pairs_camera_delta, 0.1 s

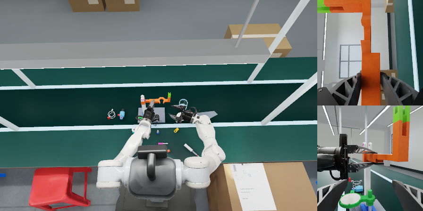R 93 40 1356, -94 -34 4, 32 -82 47, 70. L -42 -28 1355, 28 -83 48, 0 50 87, 24. Camera 1395, -1 -50 -86

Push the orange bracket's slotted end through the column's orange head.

R: position x=+0 y=+0 z=+0 grip=-1 | L: position x=-5 y=-1 z=+0 rotation rx=+0.0 ry=-0.2 rz=-0.5 grip=-24
